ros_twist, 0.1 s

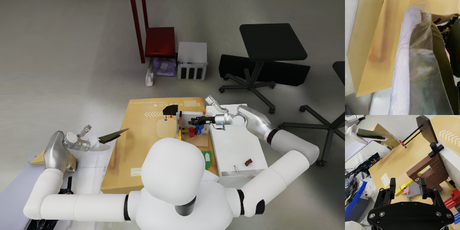R 472 -90 260, 25 88 -40, 73 -45 -52, 41. L 384 417 113, 19 -48 -86, 19 -84 51, 70. Camera -160 33 1250, 56 -1 -83, -4 -100 -1

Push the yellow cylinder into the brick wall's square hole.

right_twist: {linear: {x: -0.059, y: 0.016, z: -0.002}, angular: {x: 0.49, y: 0.19, z: -0.33}}
right_gripper: {position: 0.042}
left_twist: {linear: {x: 0.000, y: 0.000, z: 0.000}, angular: {x: 0.00, y: 0.00, z: 0.00}}
left_gripper: {position: 0.070}
